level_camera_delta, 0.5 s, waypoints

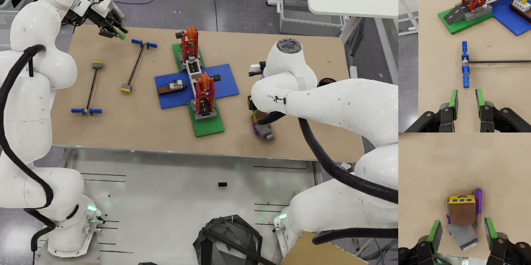R 260 986 582, 0 100 -1, 98 0 19, 60. L -296 993 953, 74 64 -19, -24 0 -97, 27. Camera 1051, 2 90 44, 100 -2 0

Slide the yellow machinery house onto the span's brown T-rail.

R498538500501500499500 L500500500500500500501
